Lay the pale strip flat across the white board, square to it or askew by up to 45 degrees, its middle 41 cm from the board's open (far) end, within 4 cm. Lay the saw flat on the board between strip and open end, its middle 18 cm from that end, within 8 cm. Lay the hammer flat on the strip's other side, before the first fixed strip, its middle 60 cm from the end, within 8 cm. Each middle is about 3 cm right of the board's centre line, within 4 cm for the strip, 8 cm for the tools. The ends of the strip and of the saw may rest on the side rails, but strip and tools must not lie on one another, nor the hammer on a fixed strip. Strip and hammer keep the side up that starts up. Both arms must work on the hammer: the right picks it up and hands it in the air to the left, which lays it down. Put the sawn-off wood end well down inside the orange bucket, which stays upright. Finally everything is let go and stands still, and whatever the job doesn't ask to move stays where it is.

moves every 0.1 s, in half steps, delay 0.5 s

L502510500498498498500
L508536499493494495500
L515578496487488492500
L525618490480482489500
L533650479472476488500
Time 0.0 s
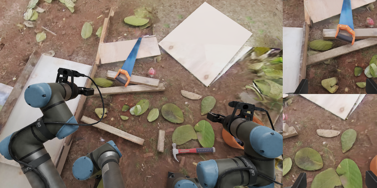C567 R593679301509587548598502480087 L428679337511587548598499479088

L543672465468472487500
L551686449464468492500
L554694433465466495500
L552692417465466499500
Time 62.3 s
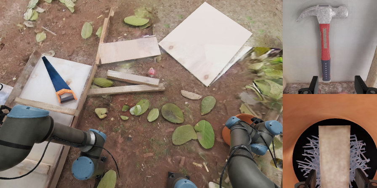C567 R669777289499600500571501429068 L310733305544590493522497598059

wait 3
R500488500
R500476500
R500466502
R500464502
R500474502
R500486502
hold
hold
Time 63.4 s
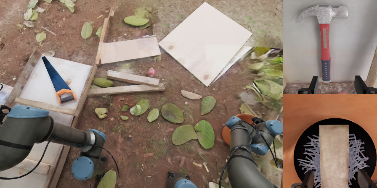C567 R669774289499600500571501429069 L310733305544590493522497598059

hold
R503478504
R510424511
R512358514
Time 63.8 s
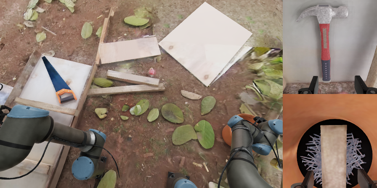C567 R669771289499600500571501429069 L310733305544590493522497598059

R507316509
R498318498
R493368493
R495436495
R498484498
hold
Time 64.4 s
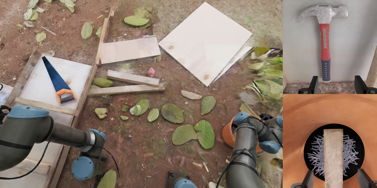C567 R671750291499600500571501429069 L310733305544590493522497598059

hold
hold
hold
hold
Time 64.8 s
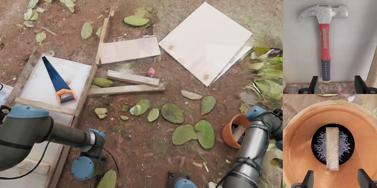C567 R670734290499600500571501429069 L310733305544590493522497598059

hold
hold
hold
hold
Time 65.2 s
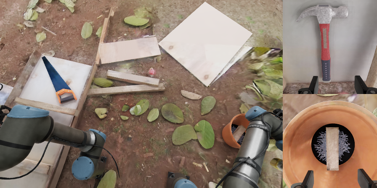C567 R670734290499600500571501429069 L310733305544590493522497598059

hold
hold
hold
hold
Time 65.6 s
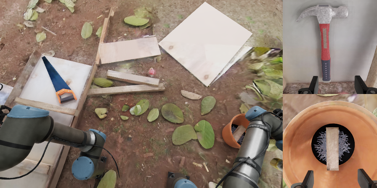C567 R670734290499600500571501429069 L310733305544590493522497598059

done
